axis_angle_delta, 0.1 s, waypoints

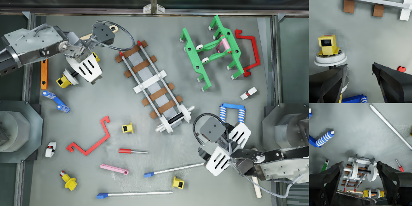R -21 -169 108, 25 32 -91, -76 65 2, 67. L 187 190 100, -7 -13 -99, -77 -62 13, 35. Camera -4 0 845, 13 -1 -99, 1 -100 1

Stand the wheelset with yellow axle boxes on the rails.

right position: 0.0 0.0 0.0; rotation: 0.69 -0.52 0.50 0.3
left position: 0.6 2.9 -0.4; rotation: 0.96 -0.28 0.08 4.5; gripper: 3.5
